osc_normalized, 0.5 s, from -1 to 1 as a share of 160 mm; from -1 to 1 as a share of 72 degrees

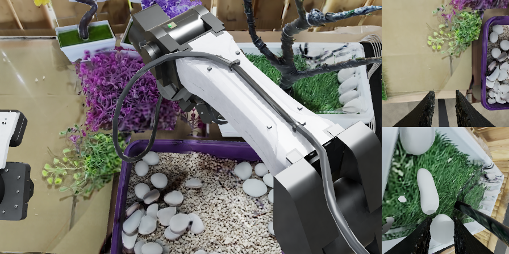R 423 -86 136, 34 -58 -74, 27 -69 67, 26. L 251 234 169, 36 -12 -93, -8 -99 10, 26. Camera 36 6 762, 46 0 -89, 0 -100 0

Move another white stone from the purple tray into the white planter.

[-0.050, 0.023, 0.058, 0.007, 0.018, 0.035, 0.11, 0.000, 0.000, 0.000, 0.000, 0.000, 0.000, 0.45]
